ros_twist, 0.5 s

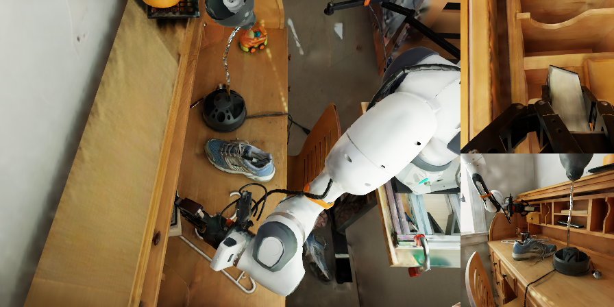R 734 207 275, 84 -55 -6, -2 8 -100, 32. Camera 574 453 1052, 3 -44 -90, -100 -3 -2

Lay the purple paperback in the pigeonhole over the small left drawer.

twist: {linear: {x: 0.005, y: 0.000, z: -0.009}, angular: {x: 0.00, y: 0.00, z: 0.00}}
gripper: {position: 0.020}
